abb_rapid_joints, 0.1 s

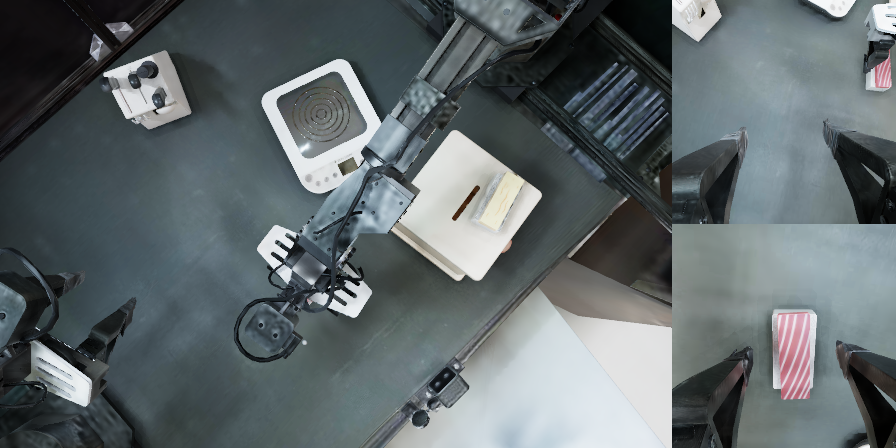R joints 7 28 -2 1 49 -3, -73 38 41, -4 23 -97, 98 18 0, 62. L joints 14 -43 52 4 40 -6, 76 207 199, 19 -63 -75, -96 -29 1, 61. Camera -103 15 717, 10 -9 -99, -70 -71 0
T_ROB_R: MoveAbsJ [7.3,27.7,-2.2,1.0,49.4,-2.6], vmax, fine, tool0;
T_ROB_R: g_MoveTo 61.8;
T_ROB_L: MoveAbsJ [13.8,-43.4,51.7,3.9,40.2,-5.9], vmax, fine, tool0;
T_ROB_L: g_MoveTo 61.1;

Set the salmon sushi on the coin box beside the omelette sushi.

T_ROB_R: MoveAbsJ [7.2,26.9,-2.1,1.2,49.3,-2.3], vmax, fine, tool0;
T_ROB_L: MoveAbsJ [14.1,-43.2,51.3,3.5,40.0,-5.4], vmax, fine, tool0;
T_ROB_L: g_MoveTo 62.4;
